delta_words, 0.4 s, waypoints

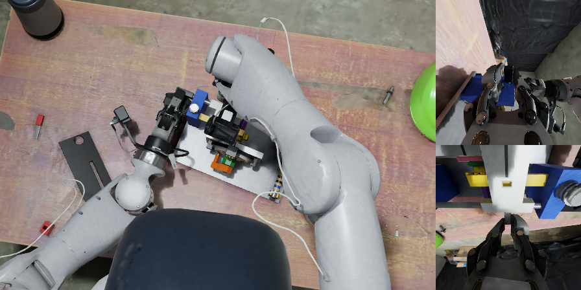R 35 1192 301, 0 100 0, -93 0 38, 12. L -87 1196 300, 37 7 92, 3 -100 6, 17. Camera 1303, 0 99 15, 100 0 0

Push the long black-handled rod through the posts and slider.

R right 0 close 12 L right 4 down 1 near 1 tipaway 0 close 17
